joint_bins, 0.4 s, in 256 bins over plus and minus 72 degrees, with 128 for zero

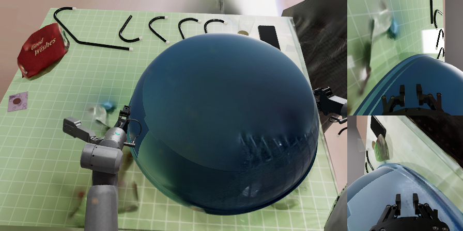R joints 28 27 -12 -75 118 23 -42, 647 -235 107, 77 33 -55, -45 -34 -82, 22. L joints -2 22 -10 -103 -110 13 51, 529 367 102, 83 0 -55, 55 -14 82, 22. Camera 17 187 858, 57 4 -82, 6 -100 0

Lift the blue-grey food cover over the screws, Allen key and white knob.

127 128 127 131 126 128 133 81 129 126 128 131 132 129 124 78
